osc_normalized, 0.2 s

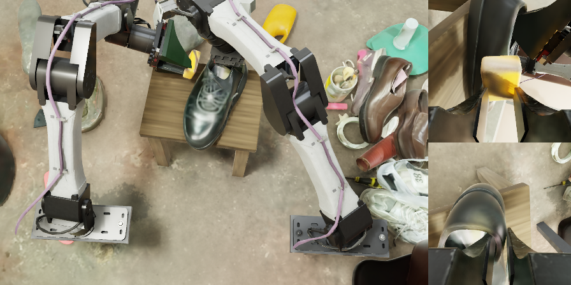R 380 -48 330, 20 -38 -90, -27 -91 32, 14. L 367 73 346, -10 -95 -29, -1 -29 96, 30. Camera -115 -15 1292, 30 2 -95, 5 -100 0

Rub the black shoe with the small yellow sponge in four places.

[0.000, 0.000, 0.000, 0.000, 0.000, 0.000, 1.00, -0.165, 0.047, 0.010, 0.019, -0.009, 0.072, 0.59]
